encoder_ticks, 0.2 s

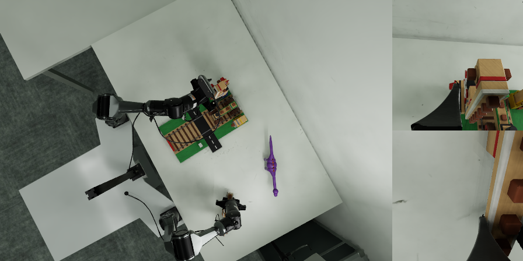R joints -16 99 -55 12 47 105, 306 -350 47, 12 13 -98, -78 62 -1, 31. L joints -30 97 -96 37 50 -47, 464 146 307, 81 5 -58, 7 -100 0, 79. Camera 294 -5 1331, 2 4 -100, 88 -47 0
1868,3172,1418,2181,2587,3247,31,1706,3147,955,2468,2616,1512,79

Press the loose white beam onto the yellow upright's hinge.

1866,3171,1419,2189,2593,3241,0,1706,3147,955,2468,2616,1512,80
